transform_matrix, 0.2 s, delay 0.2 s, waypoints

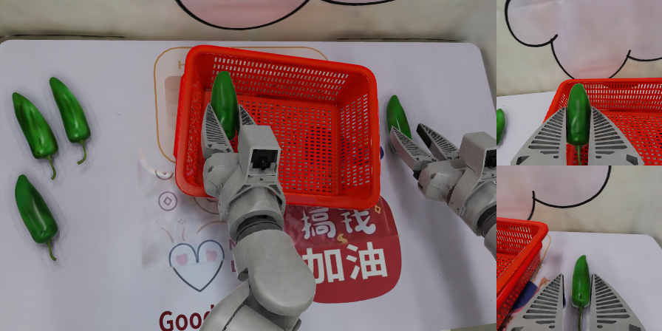R 526 -351 61, 77 0 -64, 0 -100 -1, 48. L 577 0 122, 84 -3 -54, -11 -99 -10, 40. Camera 328 129 799, 23 -21 -95, -17 -97 18
right matrix: 0.640 -0.005 0.768 0.526 -0.007 -1.000 0.000 -0.351 0.768 -0.005 -0.640 0.061; gripper: 0.048
left matrix: 0.531 -0.106 0.841 0.577 -0.143 -0.989 -0.034 0.000 0.835 -0.102 -0.540 0.122; gripper: 0.040

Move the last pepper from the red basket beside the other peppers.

right matrix: 0.641 -0.005 0.767 0.526 -0.006 -1.000 -0.001 -0.351 0.767 -0.003 -0.641 0.061; gripper: 0.049
left matrix: 0.456 0.044 0.889 0.602 -0.077 -0.993 0.089 0.138 0.886 -0.109 -0.450 0.162; gripper: 0.037
